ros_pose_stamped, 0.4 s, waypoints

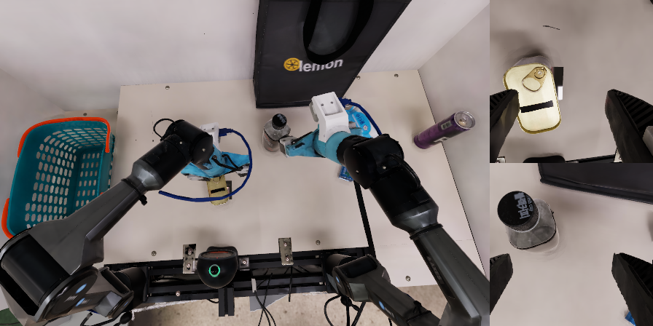R 334 -201 327, 54 13 -83, 22 -98 -1, 92. L 264 13 244, -1 -19 -98, 3 -98 18, 79. Camera 112 -32 852, 29 -2 -96, -6 -100 0
right_pose: {position: {x: 0.3339, y: -0.2008, z: 0.3272}, orientation: {x: -0.952, y: -0.104, z: -0.286, w: 0.035}}
right_gripper: {position: 0.0916}
left_pose: {position: {x: 0.2640, y: 0.0132, z: 0.2440}, orientation: {x: 0.996, y: 0.015, z: -0.008, w: 0.093}}
left_gripper: {position: 0.0786}

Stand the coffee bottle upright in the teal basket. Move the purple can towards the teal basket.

right_pose: {position: {x: 0.3085, y: -0.3612, z: 0.3526}, orientation: {x: -0.944, y: 0.124, z: -0.303, w: -0.041}}
right_gripper: {position: 0.0920}
left_pose: {position: {x: 0.3039, y: -0.0374, z: 0.3006}, orientation: {x: 0.972, y: -0.178, z: 0.130, w: 0.082}}
left_gripper: {position: 0.0860}
